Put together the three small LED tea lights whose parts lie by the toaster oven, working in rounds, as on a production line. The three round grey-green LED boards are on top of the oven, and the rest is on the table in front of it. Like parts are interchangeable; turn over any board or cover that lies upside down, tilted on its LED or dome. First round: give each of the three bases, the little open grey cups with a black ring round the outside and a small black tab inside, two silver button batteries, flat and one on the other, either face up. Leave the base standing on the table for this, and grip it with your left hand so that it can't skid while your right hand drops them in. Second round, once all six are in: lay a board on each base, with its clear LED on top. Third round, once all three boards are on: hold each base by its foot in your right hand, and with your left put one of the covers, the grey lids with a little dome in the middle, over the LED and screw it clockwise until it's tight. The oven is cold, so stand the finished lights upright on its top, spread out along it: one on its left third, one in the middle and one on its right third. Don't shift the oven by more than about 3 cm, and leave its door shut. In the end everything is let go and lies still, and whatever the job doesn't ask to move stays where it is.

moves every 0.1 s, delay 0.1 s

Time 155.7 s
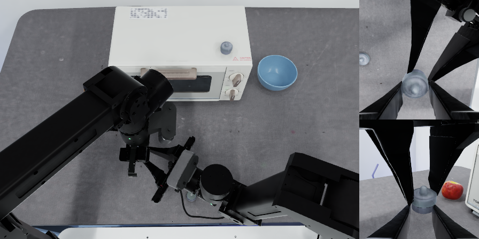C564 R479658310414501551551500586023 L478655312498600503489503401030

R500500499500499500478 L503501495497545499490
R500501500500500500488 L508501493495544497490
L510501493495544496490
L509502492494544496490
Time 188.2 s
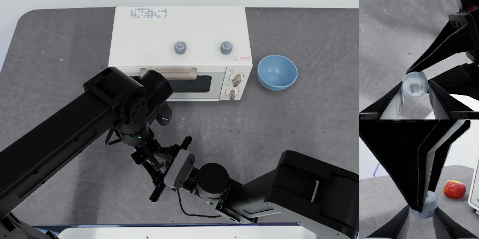C564 R477659311413502550550500587025 L478656311499600502547502412029

L500501499499544501490
L500501499499544501490
R498499498 L500500500500500500490
R498499497 L500500500500500500490
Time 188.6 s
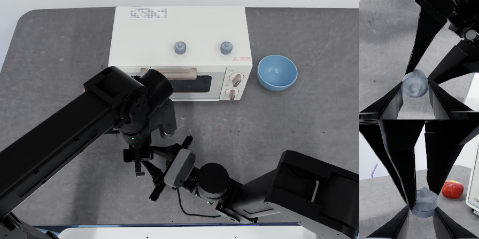C564 R478659311414501551551500586025 L478656312500600503512503401029

R498499498
L501501501500505500490
hold
hold
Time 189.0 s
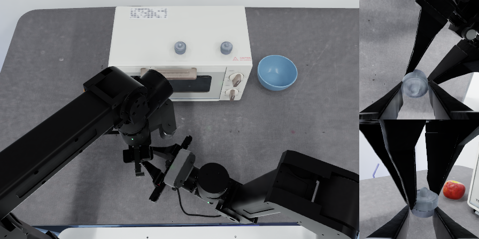C564 R477659311413501550550500587025 L478656312499600502512503401029

hold
L501501501500501500514
L501500501500501500510
L501500500500500499505
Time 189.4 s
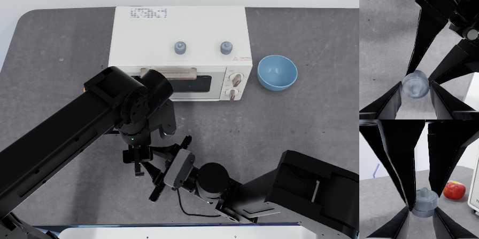C564 R477659310413501549549499587025 L478656312498600503511503401039

R501502501 L502500499
R502502501 L502500499
R501502501 L502500499
R501502501 L501490499
R501502501 L500480499
R501503501 L491482497502494495500
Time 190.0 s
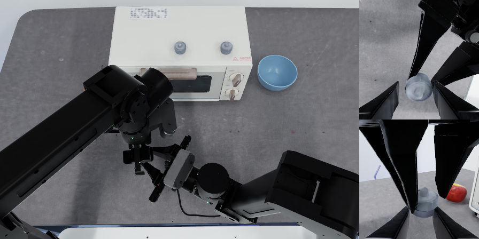C564 R477658310413499549549500587025 L479653312501600503511503401039

R501505501 L483490494504488491500
R501505501 L472498492507480483504
R501503501 L468502492510474478500
R501497510498503498490 L466503493512471475506
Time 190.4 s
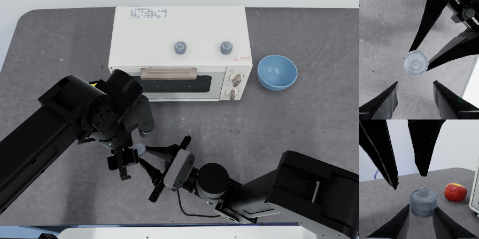C564 R477658310413500549549500587025 L468651309517597515535508407041

R500491518497505497490 L467503494513470473505
R500482531495510496490 L470502495513472474505
R500478540494514494490 L474500496512474476500
R501478547492517492490 L482499498509482482500
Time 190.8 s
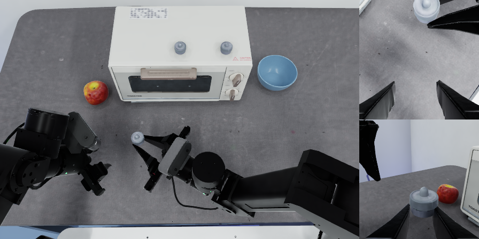C564 R476651320418506557558502582025 L455653305536584541569505428048

R501480549490518491490 L488498499506488487500
R502481551490518491490 L495497500504494493500
R502482553491517491490 L499497500502498498500
R502484558491517491490 L501498501
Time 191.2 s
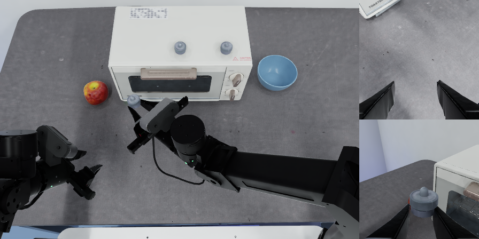C564 R474640339434519572574503567025 L452653305540577550577501436048

R501488562491516491490
R502494558491515491490
R503498552491515492490
R502505539492513493490
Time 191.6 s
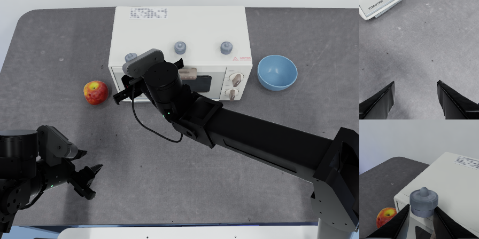C564 R473635362451532581586501551025 L452653305540577550577501436048

R502509530494510494490
R501512520497506496490
R501512515499503498490
R500511511
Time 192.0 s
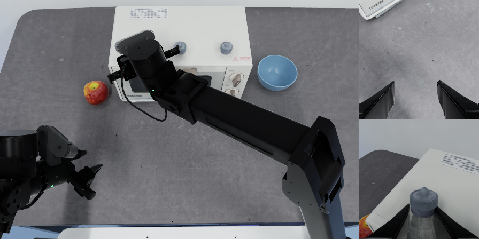C564 R472639370460539583590499544025 L452653305540577550577501437048

R499510509
R499504507
R499500504
R500501503
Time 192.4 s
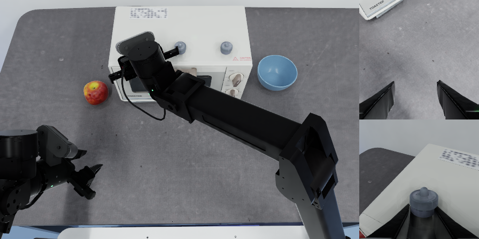C564 R472641372461539583590499543025 L452653305540577550577501437048

R500501503
R500501503
R500500503
hold
hold
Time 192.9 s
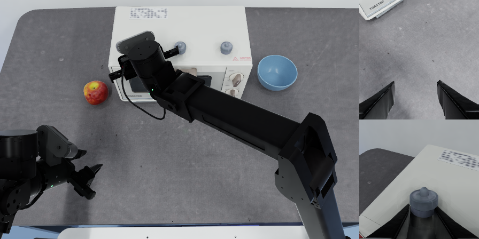C564 R472641372461538583590499543025 L452653305540577550577501437048

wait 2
R500501500500500500514
R500501500500500500513
R500500500500500500510
hold
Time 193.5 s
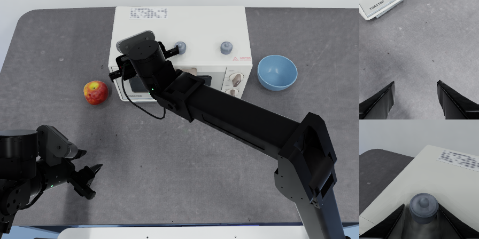C564 R472641373461538584590499543037 L452653305540577550577501437048

hold
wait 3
R504494491
R508487484
R512482478
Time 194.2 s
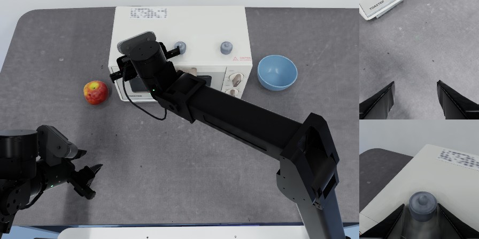C564 R474640370460539583590499543037 L452653305540577550577501437048

R513479477
R513485470500501500510
R511491462500501500510
R508495465500501501508
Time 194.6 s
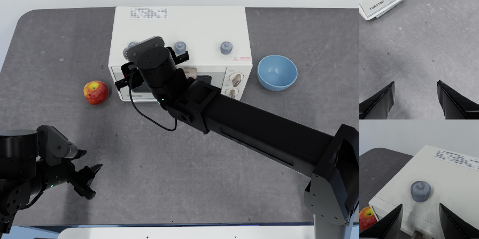C564 R479635359461540583590498544046 L452653305540577550577501437048

R505494471
R505493486
R502494495
R502495500
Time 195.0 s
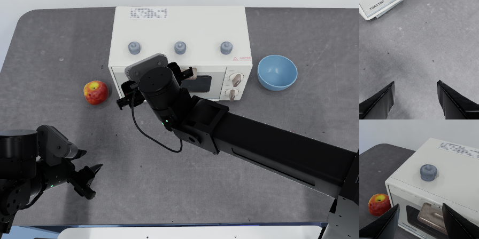C564 R480634352460539583590498544049 L452653305540577550577501437048

R502496500
R501496500
R501496500
R501496500
R500497499
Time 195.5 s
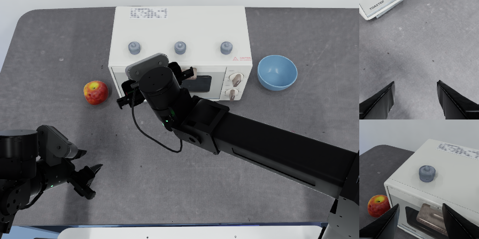C564 R480634352461539583590499543049 L452653305540577550577501437048

hold
hold
hold
hold
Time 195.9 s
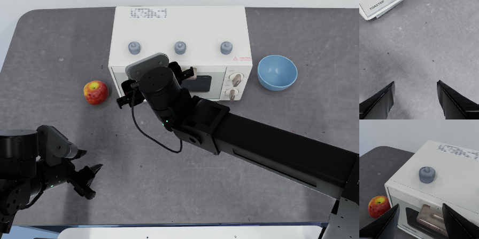C564 R480633352461538583590499543049 L452653305540577550577501437048

hold
hold
hold
hold
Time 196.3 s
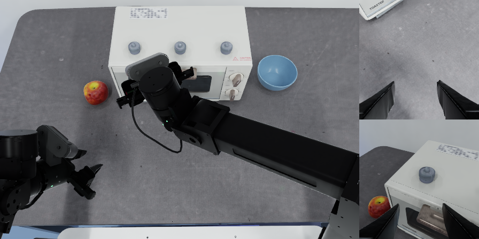C564 R480633352461538583590499543049 L452653305540577550577501437048

hold
hold
hold
hold
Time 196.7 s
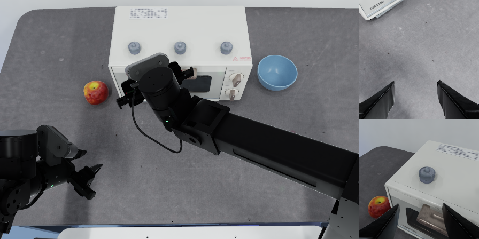C564 R480633352461538583590499543049 L452653305540577550577501437048

hold
hold
hold
hold
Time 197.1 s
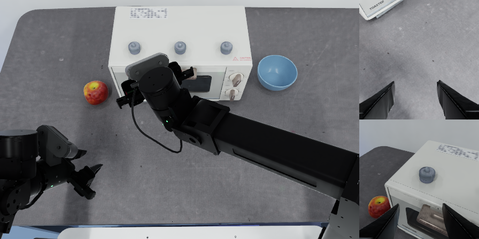C564 R480633352461538583590499543049 L452653305540577550577501437048

done
